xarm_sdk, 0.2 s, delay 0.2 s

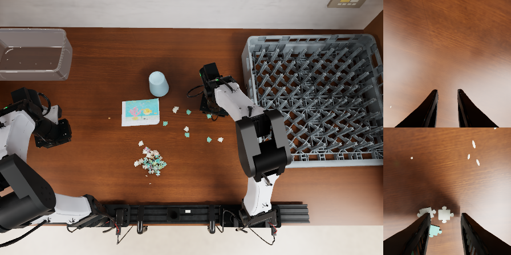R 378 -141 18, 13 -5 -99, -20 -98 2, 35. L 245 378 71, 0 1 -100, 35 -94 -1, 23. Camera 32 -45 885, 30 -1 -95, 0 -100 1
right.set_servo_cartesian([378.0, -141.3, 18.4, 178.7, -7.7, -11.5])
right.set_gripper_position(321)
left.set_servo_cartesian([245.4, 378.4, 71.4, -179.2, -0.1, 20.3])
left.set_gripper_position(213)

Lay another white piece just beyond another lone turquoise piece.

right.set_servo_cartesian([353.9, -144.0, 51.6, 179.9, -6.8, -5.8])
left.set_servo_cartesian([245.3, 378.2, 71.2, -179.2, -0.1, 20.3])
